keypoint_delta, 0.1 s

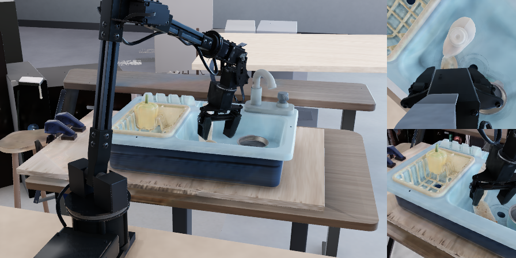R 48 367 896, -18 98 5, 85 13 50, 50. Camera 452, 0 37 93, 100 0 0

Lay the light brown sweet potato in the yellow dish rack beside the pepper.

R500507499498499500499500499
